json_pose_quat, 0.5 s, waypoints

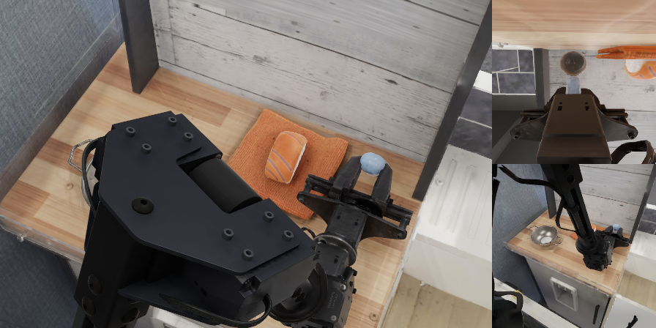R 365 -91 62, 98 2 -18, -3 100 -1, 22. Camera 12 -134 593, 50 24 -83, 44 -90 0
{"arm": {"position": [0.365, -0.091, 0.062], "rotation": [0.639, -0.015, 0.769, 0.004], "gripper": 0.022}}

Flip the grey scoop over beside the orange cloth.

{"arm": {"position": [0.331, -0.093, 0.024], "rotation": [0.432, -0.013, 0.902, 0.001], "gripper": 0.019}}
